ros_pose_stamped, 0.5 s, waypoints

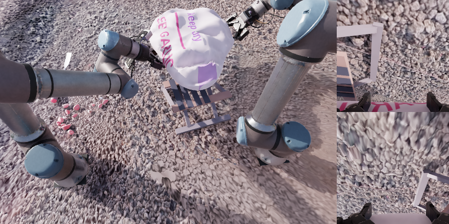R 587 -347 180, -12 70 -70, -99 -17 0, 88. L 458 7 189, 27 -66 -70, 93 38 -1, 87. Camera -188 24 894, 45 -3 -89, -10 -100 -2
right_pose: {position: {x: 0.5867, y: -0.3470, z: 0.1797}, orientation: {x: -0.705, y: 0.594, z: 0.295, w: 0.250}}
right_gripper: {position: 0.0876}
left_pose: {position: {x: 0.4584, y: 0.0072, z: 0.1885}, orientation: {x: 0.514, y: 0.767, z: -0.217, w: 0.318}}
left_gripper: {position: 0.0871}

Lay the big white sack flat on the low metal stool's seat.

right_pose: {position: {x: 0.5593, y: -0.3391, z: 0.1840}, orientation: {x: -0.717, y: 0.580, z: 0.300, w: 0.243}}
left_pose: {position: {x: 0.4207, y: 0.0018, z: 0.1985}, orientation: {x: 0.499, y: 0.771, z: -0.215, w: 0.331}}
left_gripper: {position: 0.0876}
